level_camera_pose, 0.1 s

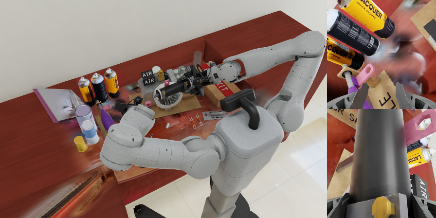R 74 912 919, -82 54 18, -34 -71 62, 48. L -198 995 856, -43 57 71, 78 63 -4, 31. Camera 1178, 0 76 65, 100 0 0
R518728480418554518466429562048 L450749464457557571578563496031

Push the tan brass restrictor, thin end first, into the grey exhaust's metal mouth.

R519728480418554517466429562005 L450757459458568561587549505031
